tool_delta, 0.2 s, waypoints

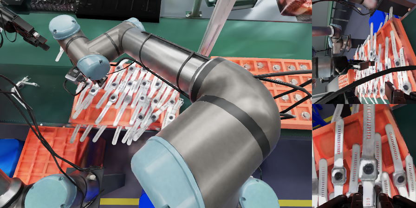R -263 631 368, -3 100 1, -90 -3 44, 21. L -449 499 471, 80 46 -39, -42 89 21, 53. Camera 755, 0 92 39, 100 0 0

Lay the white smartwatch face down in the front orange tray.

R500500503501499500479 L501501498499501499499
